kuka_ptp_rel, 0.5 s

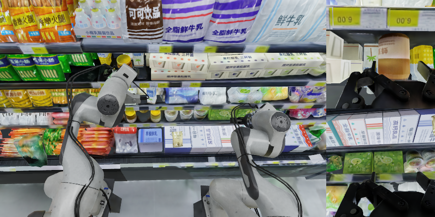R joints -4 -63 -6 -161 -4 127 -9, 350 -425 605, 48 -1 -88, -3 100 -2, 87. L joints 18 -53 -36 -139 -8 154 -24, 473 188 819, 89 9 -44, -10 99 -1, 88. Camera -134 -28 1462, 52 2 -85, 7 -100 2

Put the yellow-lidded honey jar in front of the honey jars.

L: PTP_REL {A1 0.27, A2 -0.28, A3 -0.33, A4 -0.21, A5 -0.12, A6 0.41, A7 -0.18}
L: GRIP(87.5)
